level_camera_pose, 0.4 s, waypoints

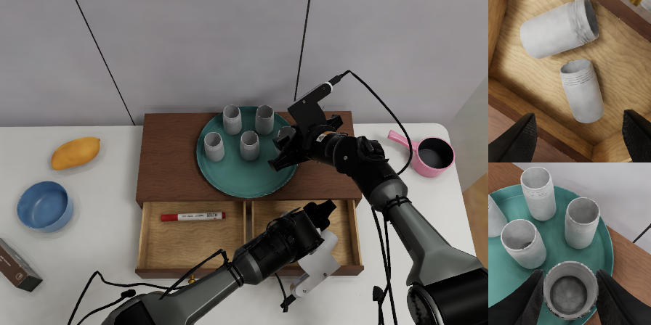R 73 780 431, -43 71 55, 79 0 61, 39. L 95 854 258, 12 94 31, -79 28 -55, 63. Camera 969, -1 90 43, 100 2 0
R518695358457571555579500561039 L524713315512594531421528445063

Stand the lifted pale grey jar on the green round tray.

R517704361456571556579500561026 L526728319510595530420526445062
